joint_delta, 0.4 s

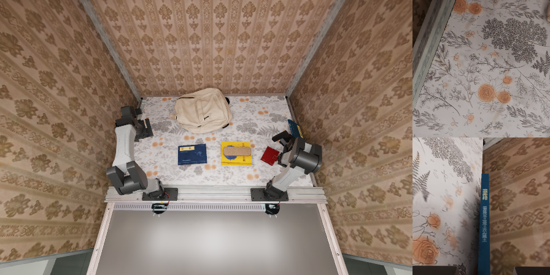R joints -28 100 18 62 1 -60, 315 -522 40, 82 -46 -34, 2 -57 82, 11. L joints 17 79 72 -57 -1 -2, 274 390 167, 41 14 -90, 32 -95 0, 73. Camera -171 4 956, 50 4 -87, 1 -100 -4

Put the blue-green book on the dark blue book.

R554510472573587285489 L500500500500500500499
